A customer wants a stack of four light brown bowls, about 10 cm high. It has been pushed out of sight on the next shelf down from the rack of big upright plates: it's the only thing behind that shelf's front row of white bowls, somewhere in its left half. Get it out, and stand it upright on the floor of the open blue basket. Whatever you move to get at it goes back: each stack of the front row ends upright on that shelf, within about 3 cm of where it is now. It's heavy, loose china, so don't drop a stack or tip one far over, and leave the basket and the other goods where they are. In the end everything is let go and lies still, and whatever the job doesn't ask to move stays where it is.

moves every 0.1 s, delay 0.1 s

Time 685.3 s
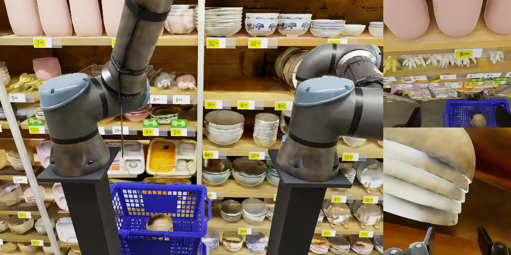C526 R627633563472520594411531467054 L411494493499587549600504496087

R496503511497500500500
R496502511
R497502510
R497500510498500499500
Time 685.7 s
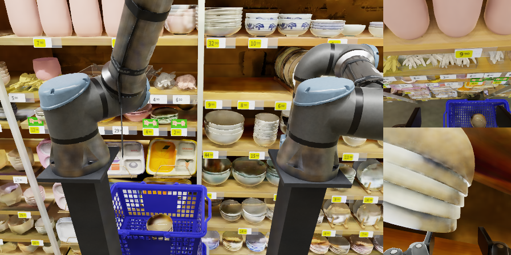C526 R626635566472522594411530466054 L411494493499587549600504496087

R498499510
R498499509
R498498509
R498498508499500500500
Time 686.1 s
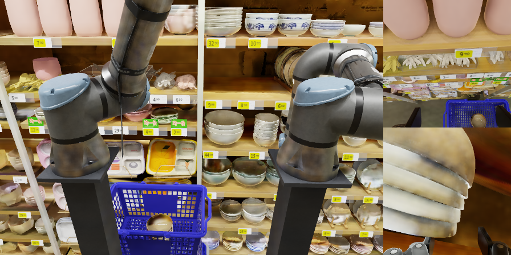C526 R625636567472524593411530466054 L411494493499587549600504496087

R498498507
R498498507
R499498505
R499498505
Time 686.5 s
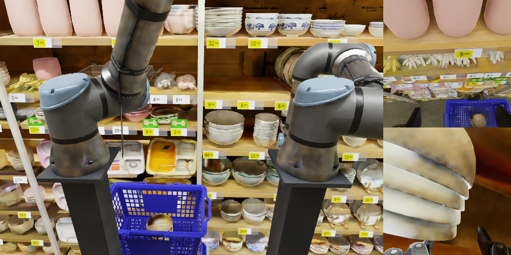C526 R625636569472524593411530466054 L411494493499587549600504496087

R499498505499500500500
R499498505
R499498505
R499498505
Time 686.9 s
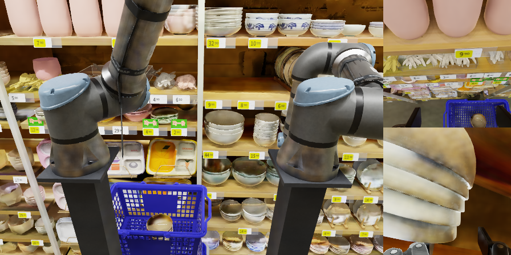C526 R625636570472525593411529466054 L411494493499587549600504496087

R499498505
R499498506499500499500
R499499506
R499499506
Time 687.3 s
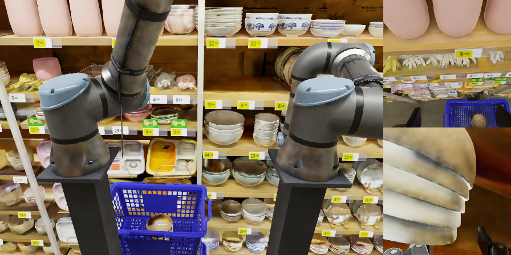C526 R624636570472526593411529465054 L411494493499587549600504496087

R499498505
R499498504
R500497503
R500497502
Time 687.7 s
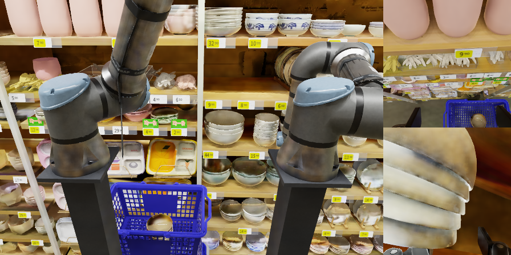C526 R624637571473527592411529465054 L411494493499587549600504496087

R500497502
R500497501
hold
hold
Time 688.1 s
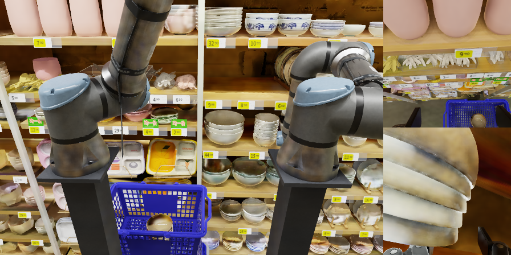C526 R624636572473526592411529465054 L411494493499587549600504496087

hold
hold
hold
hold
R500501500500500501460
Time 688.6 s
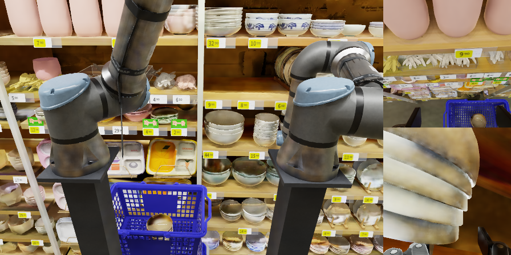C526 R624636572473526592411530465054 L411494493499587549600504496087

R500501500500500500460
R500501500500500500460
hold
R500501500500500500460
